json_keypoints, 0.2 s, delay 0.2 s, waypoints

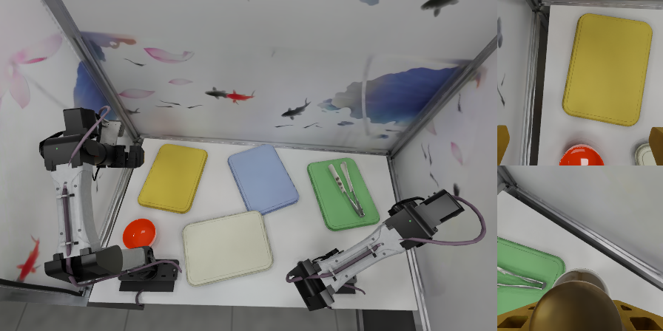R 107 -502 280, 33 -57 -75, -87 -50 -1, 39. L 276 354 320, 49 2 -87, 0 -100 -2, 94. Camera -136 -27 979, 51 0 -86, 1 -100 1
{"right": {"points": [66.5, -434.1, 370.0, 132.1, -487.7, 280.1, 81.0, -516.9, 279.4]}, "left": {"points": [216.7, 351.5, 424.0, 275.5, 296.6, 318.3, 275.9, 410.6, 320.8]}}

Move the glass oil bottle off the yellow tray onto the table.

{"right": {"points": [24.5, -471.9, 347.2, 47.0, -551.5, 259.7, 27.2, -554.7, 259.8]}, "left": {"points": [216.7, 351.5, 424.1, 275.5, 296.6, 318.4, 275.9, 410.6, 320.9]}}
